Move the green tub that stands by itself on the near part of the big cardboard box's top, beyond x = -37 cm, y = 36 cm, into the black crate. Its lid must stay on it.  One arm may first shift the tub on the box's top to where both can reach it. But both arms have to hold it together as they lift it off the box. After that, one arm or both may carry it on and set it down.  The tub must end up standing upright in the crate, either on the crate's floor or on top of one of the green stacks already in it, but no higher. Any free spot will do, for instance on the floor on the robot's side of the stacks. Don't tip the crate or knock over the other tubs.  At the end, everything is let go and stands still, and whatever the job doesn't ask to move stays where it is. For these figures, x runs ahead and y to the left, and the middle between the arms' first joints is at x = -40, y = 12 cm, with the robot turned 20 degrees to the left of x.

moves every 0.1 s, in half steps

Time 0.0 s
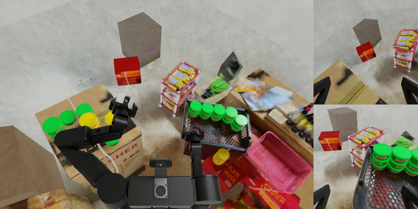C558 R564803394501535594600498500099e576815278 L458727399502533594594533487099e386726338

R482484497498492500500 L491500487498504498500
R470468494498484500500 L486500473498510496500
R445434490500470500500 L464500449499516492500
R435410489500462498500 L453502432497520490500
R426394492504458496500 L443496425499518490500e424498362
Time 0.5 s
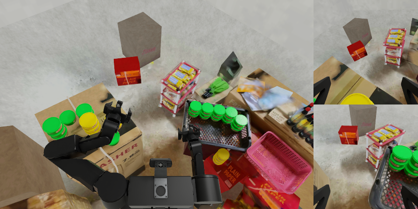C558 R551794391478541589597501524099e580814283 L452729390516537591593524473099e376727322

R425400490502458498500 L449494426497520490500
R423412486502460498500 L447496426497518492500
R423420484504460496500 L445498430499516492500
R419432482502458496500 L443506431496518494500
R421440482500460496500 L439512433492516495500
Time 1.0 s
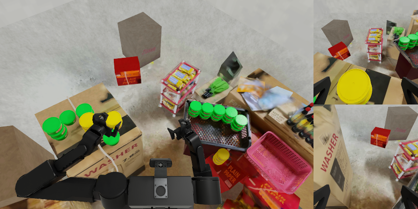C558 R529776386446543572581502559099e585810302 L442730370540539583586514451099e366718281

R419448482500460496500 L428516444490512495500
R415454478502458496500e518464582 L427522452490512493500
R411466477500458498500e518460580 L425538454488510493500
R415478478500460494500 L427542456486510493500
R415492480496460494500 L431550461488512495500
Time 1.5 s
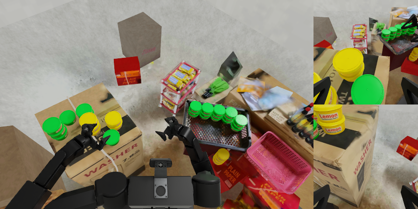C558 R507767378423544547552499585099e586803321 L431736355558541571576506435099e373702253

R409494479496458498500e493462570 L432554467490512495500
R401498478498460500500e489460569 L436568473490510497500
R405508477498460494500 L439572479492510497500
R404520473496458496500 L451578486492510497500
R396518472496458500500 L456580497496510500500
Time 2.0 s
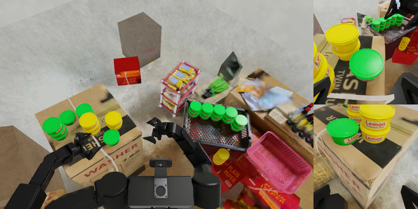C558 R483767369412545514515499599099e580795335 L419753348567543560566501425099e373700252

R396524470496460500500e450470554 L468580502498512498500
R398526474496460498500e446464556 L477582506498512496500
R419526480498468494500 L483564507498508496500
R434518491496478498500 L485550507498506498500
R466512495496488498500 L494526506
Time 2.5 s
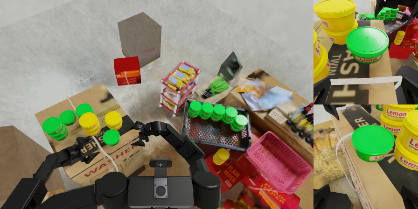C558 R464772362412545488486499599099e569790344 L414768347572543555560500420099e370704260

R487506507 L497510508
R498498506 L502500506
R496496504 L502500506
R496496504 L502500504
R496498504 L502500504
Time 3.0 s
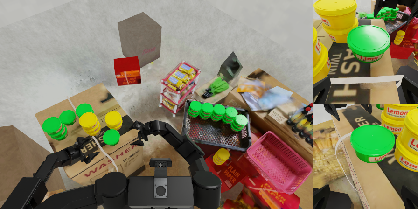C558 R463772362412545487485500599099e568789345 L414769348572542554560500420099e370705261

R498498502
hold
hold
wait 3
L515514509500500500493
L531526516500500500493
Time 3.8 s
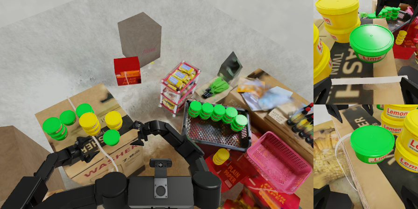C558 R463772362412545486485500599099e567789346 L414771350571542556561501421095e369706263

L557536520
L573538520498506498500
L581532522498508498500
L582526524496506498500
L563512515496504496500
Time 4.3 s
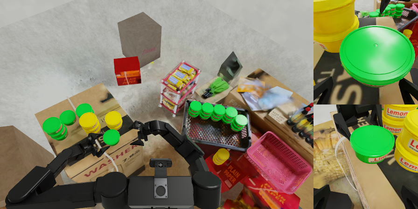C558 R463772362412545486485500599099e567789346 L427778359571543556561503421092e366712276

L548504502496506494500
L520502496
L515502493
L511500491
L511500491
L511500491
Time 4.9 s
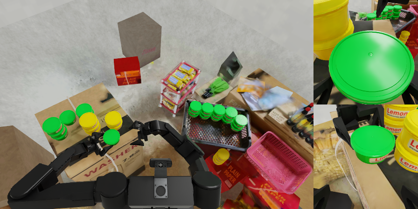C558 R463772362412545486485500599099e567789346 L430778360572542555560502420092e366714279

L511500491
L509500493
L504500496
hold
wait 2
L500502500500500500492
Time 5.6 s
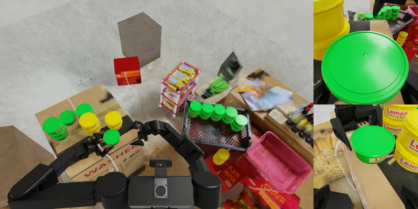C558 R463772362412545486485500599099e567789346 L432779359573542554559501419091e366714279

L498504502500500500492
L498504502500500500485
L498504502500500500485
R484512497 L500502498500502500485
R466524495500498500500 L501504492500506500492
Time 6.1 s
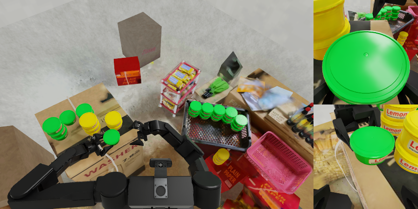C558 R461772363412545486485500599099e566789346 L432779359574542553559500419081e366714279

R446536492500496500500 L507504488500514502492
R439542489498496498500 L509502491500520502492
R433538487 L512502499502520502490
R431532485498498498500e455490511 L512504505502518502490
R449522486e473486512 L510502507502512502490
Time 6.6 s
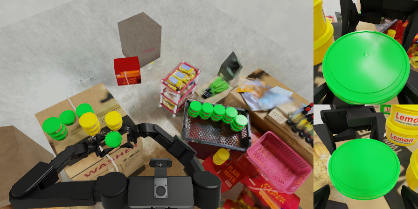C558 R445778359411543483481501598099e555789347 L435779356580542542547499412081e366715281

R474522494500498494500 L505504508502506500490
R490506505 L502504506
R496504504 L500504504
R500506502 L500502504
R502504502 L498504504
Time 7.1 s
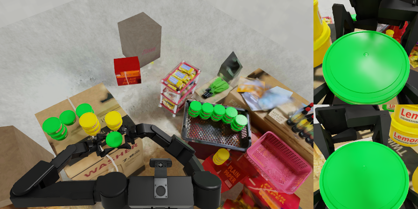C558 R443779359412544483481501598099e553788348 L435779356581542541545499411081e366716282

R502504502 L498502504
L498502504
L498502504
hold
hold
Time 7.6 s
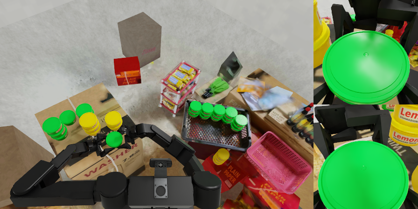C558 R443779359412545483481501598099e553788348 L436779356582542540544499410081e366716282

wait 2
R500502498500500500492 L500500500
R500502496500500500492
R500502496500500500485 L502500500
R500500498500500500485e511486513
R498500500500502500485e513482517
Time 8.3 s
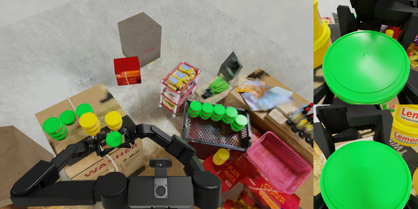C558 R443779359412544483481500598084e554787348 L435779356582542540544499410081e366716283

R498500498500500498485 L504500500
R500492498500500500492 L504492500
R498484500500500500492 L504486500
R498462500500500500492 L504466498
R500442502e500462530 L504444498
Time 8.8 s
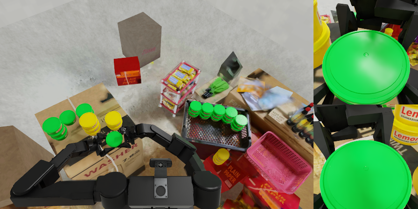C558 R443778359413547484482502598084e555784351 L436777357581544539544498410081e366716282

R496426500e499454534 L500428500
R496420500 L504424496506500498490
R496434494 L505434492
R494442494 L503444492
R492458493 L503462492
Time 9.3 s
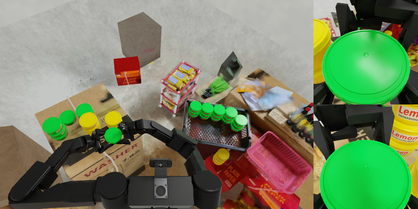C558 R443767360413547484483501598084e554777356 L436766358581544539544499410081e366714278

R494470494e497482512 L503474492
R495480492e499488508 L503482490
R496480494 L505484492
R496482494 L505484492
R496482494 L505484492
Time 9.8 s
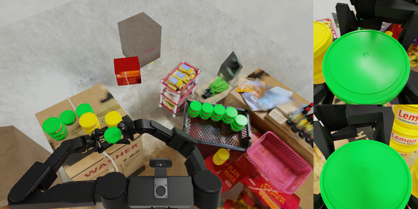C558 R443765360413547484482500598084e554775357 L436765357581544539544499410081e366714277

R496484494 L504486494
R498488498 L506490496
R498492498 L506494496
R498494498 L504496496
R498496500 L504496498
R498496498 L504498498
R498496500 L504498498
R498496500 L504498498
R498496500 L504498498
R498496498 L504498498
R498496500 L502498498
R498496500 L502498498
R498496500 L504498498
R498496500 L504498498
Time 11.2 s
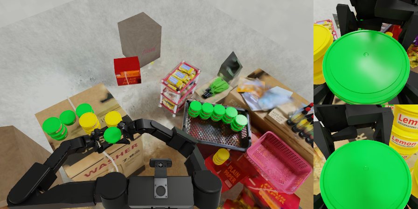C558 R443764359413546484482500598084e554775357 L436764357581543540544500410081e366714276

R498496498 L502498498500500500515
R498496500 L502498498500500500515
R498496498 L504498496500502500511
L496502502
L494502504
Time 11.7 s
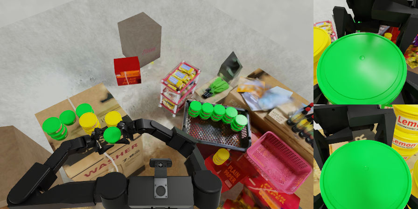C558 R442764359412546484482500598084e555775357 L437763356581543540544500410093e366713276

L494502504
L496502504
R520500504500506500490 L486500495
R538500507500512500490 L477498488
R589504519500524500490 L462492477500494500500
R634518532500538498490 L448488472500488502500
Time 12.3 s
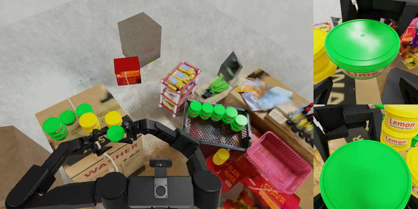C558 R452761361411545494493501600084e561778355 L434761353582541539544499410093e367712271

R651532540500544498490 L447484464500484504500
R644530529502540500490 L457480461500484502500
R636534530502538498490 L473482462500488502500
R638540537502540498490 L488484467498492500500
R635552546500544496490 L500490480
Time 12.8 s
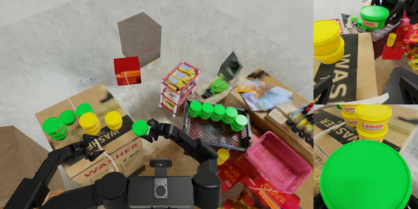C558 R485768372415545526529501596084e590787339 L425757346577542548553500415093e370706258

R633558544498542496490 L501496490
R629560546498542496490 L502500494
R631564548498544494490 L502500494
R629568548498542494490 L502500494
R629570548498542494490 L502500494
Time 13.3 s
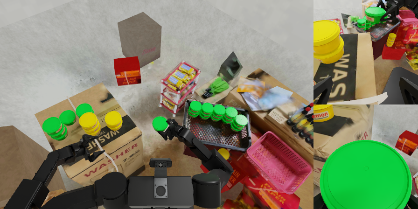C558 R514780384429544554561501579084e608790320 L425757345577542548553500415093e370706257

R630576552496542494490
R630580554494542494490e538504427
R636586554493544491490e529504432
R635584550492544493490
R639586545493544491490
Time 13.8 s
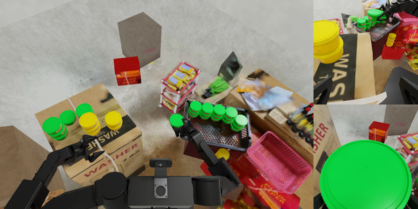C558 R542795397452546575585503553084e615791305 L425757345577543548553500415093e370706256

R641584543493542491490
R640586537493540491490
R642588535491542491490
R644590529489540491490
R643588525489538491490
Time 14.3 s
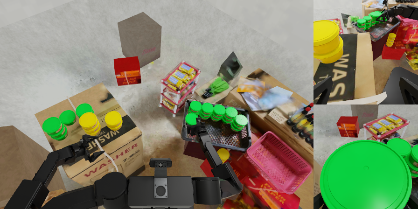C558 R571812407479549584597504522084e617792298 L425757345577543548553500415093e370706256

R645588517489538491490
R646590509489538491490
R640598507486534493490e495508492
R634602506484532495490
R621618513484532497490
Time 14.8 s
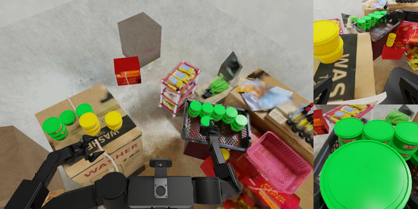C558 R602832411505556583600502493084e615793298 L425757345577543548553500415093e370706256

R603622520484526499490
R579624536486518499490
R565632539486514497490
R542624529484510499490
R527612514484504499490
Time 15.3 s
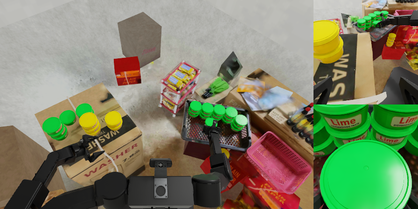C558 R615857422513560579598504482084e607794314 L425757345577543548553500415093e370706256

R524586498488502495490
R527564494490504493490
R521546492492502495490
R515538493492500495490
R514526495494500496490
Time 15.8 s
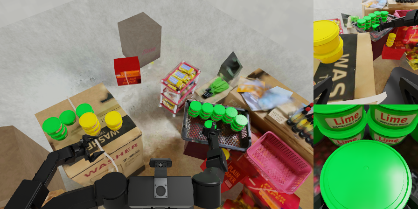C558 R617868423514562577598503480084e602791325 L425757345577543548553500415093e370706256

R512522495494500496490
R513514493496500496490
R511510491496498496490
R511508491496498496490
R511506491496498494490
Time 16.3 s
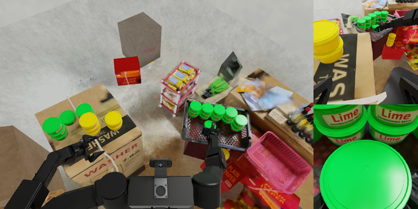C558 R616870424514562577598503480084e601790328 L425757345577543548553500415093e370706256

R511504493496498494490
R509506491
R511506491
R509506493
R506504494
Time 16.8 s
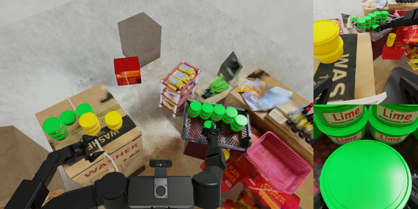C558 R616870424514562577598501481084e601790328 L425757345577543548553500415093e370706256

R506502494
R504502496
R504502496
R506502496
R504502496
R504502496
R504502496
R504500498
R504498500
R504498500
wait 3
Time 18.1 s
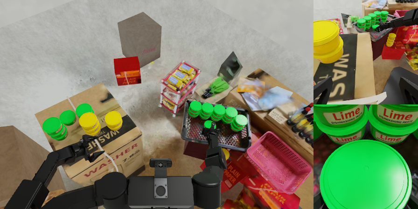C558 R617870424514563577598501481084e601790328 L425757345577543548553500415093e370706256

R500500500500500500517
R502500500502500500517
R500500500502500500513
hold
hold
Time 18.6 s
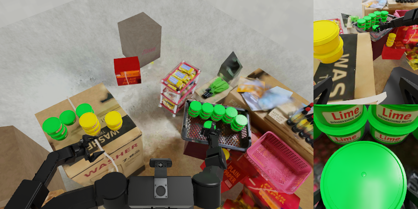C558 R617870424514563577598501481099e601790326 L425757345577543548553500415094e370706256

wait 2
R497490492
R497480482
R491442463
R482414448
R469382454510496503500
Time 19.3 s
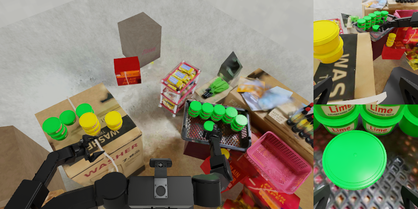C558 R618863413518567573598497479099e609794311 L425757345577543548553500415094e370706256

R463364463512494505500
R462374475514494505500
R471398482512494503500
R476446494508496505500
R486478497506498502500
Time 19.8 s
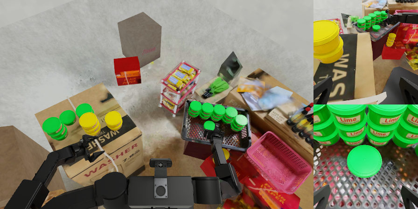C558 R614843407515563576598499482099e616793296 L425757345577543548553500415094e370706256

R492494499
R494500498
R492498499
R494498500
R494500500
R494502500
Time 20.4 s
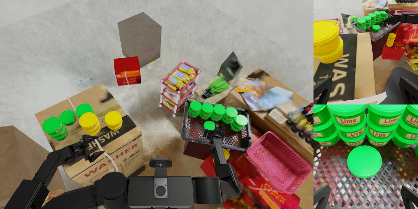C558 R614843406515563576598500481099e616793296 L425757345577543548553500415094e370706256

R496502500
hold
hold
hold
hold
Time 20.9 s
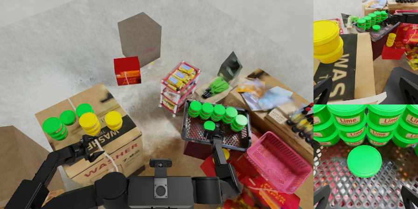C558 R614843406515563576598500481099e616793295 L425757345577543548553500415094e370706256

hold
hold
hold
hold
hold
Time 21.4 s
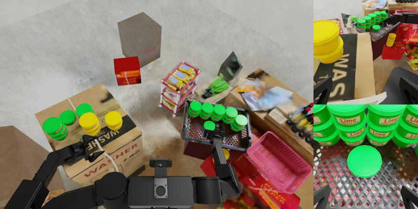C558 R614843406515563576598500481099e616793295 L425757345577543548553500415094e370706256

done
